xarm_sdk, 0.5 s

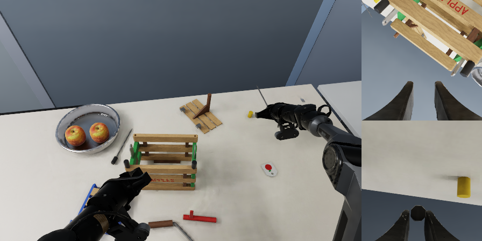R 595 -407 68, 76 -5 -65, -3 99 -11, 13. L 269 90 242, 77 -37 -52, -1 81 -59, 23. Camera 0 7 746, 65 -7 -76, -10 -99 0
right.set_servo_cartesian([594.6, -407.5, 68.3, -170.6, 48.5, -170.9])
right.set_gripper_position(113)
left.set_servo_cartesian([268.8, 89.8, 241.6, -131.4, 38.4, -144.5])
left.set_gripper_position(192)

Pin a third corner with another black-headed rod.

right.set_servo_cartesian([586.2, -359.4, 127.2, -149.3, 45.2, -134.8])
right.set_gripper_position(0)
left.set_servo_cartesian([269.5, 75.3, 239.5, -123.2, 24.5, -136.2])
left.set_gripper_position(197)
